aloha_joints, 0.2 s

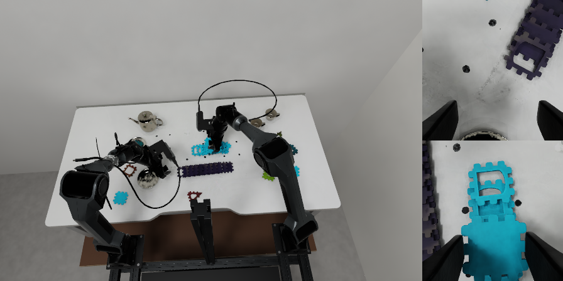R joints 29 130 -103 20 59 -70, 406 -33 77, 3 32 -95, 100 -2 2, 51. L joints -10 99 -49 -35 34 77, 312 169 69, 16 -36 -92, -87 -49 3, 71. Camera -161 -19 1024, 52 -1 -86, -7 -100 -2
[-0.174, 1.736, -0.858, -0.619, 0.585, 1.348, 0.71, 0.510, 2.271, -1.790, 0.344, 1.028, -1.230, 0.52]

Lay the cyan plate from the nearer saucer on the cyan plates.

[-0.014, 1.526, -0.613, -0.535, 0.477, 1.102, 0.72, 0.560, 2.374, -1.919, 0.319, 1.078, -1.217, 0.44]
